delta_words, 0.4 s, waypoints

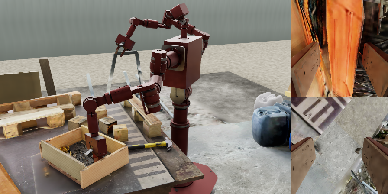R -211 507 2377, -48 85 -21, -81 -34 48, 46. L -217 780 1222, 10 98 -15, -54 19 82, 42. Base. Camera 830, 0 34 94, 100 0 0

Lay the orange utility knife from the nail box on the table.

R tipaway 0 close 1 L down 7 close 1
